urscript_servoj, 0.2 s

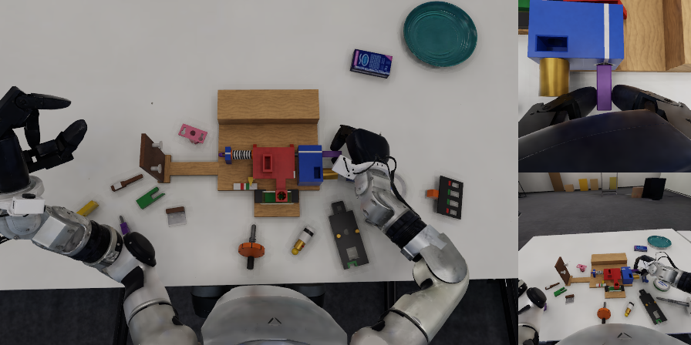R joints -46 -53 74 4 26 39 -18, 371 -139 40, 7 50 -86, 100 2 9, 13, tips -19 70 118, -18 99 117, -53 46 56. L joints -35 30 47 -4 17 8 -42, 317 263 390, 60 -79 -15, 46 18 87, 27, tips 8 66 124, 13 108 122, 51 52 62. Camera 147 23 832, 22 1 -98, 3 -100 0
servoj([-0.8106, -0.9246, 1.2971, 0.0762, 0.4470, 0.6830, -0.3066]) # right
rq_move(219) # right
set_thumb([-0.019, 0.070, 0.118]) # right
set_index([-0.018, 0.099, 0.117]) # right
set_middle([-0.053, 0.046, 0.056]) # right
servoj([-0.6130, 0.5321, 0.8175, -0.0781, 0.2918, 0.1483, -0.7311]) # left
rq_move(183) # left
set_thumb([0.008, 0.066, 0.124]) # left
set_index([0.013, 0.108, 0.122]) # left
set_middle([0.051, 0.052, 0.062]) # left

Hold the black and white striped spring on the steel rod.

servoj([-0.8161, -0.9061, 1.2954, 0.0658, 0.4535, 0.7185, -0.3184]) # right
rq_move(255) # right
set_index([-0.018, 0.099, 0.118]) # right
rq_move(166) # left
set_thumb([0.007, 0.067, 0.123]) # left
set_index([0.013, 0.107, 0.122]) # left
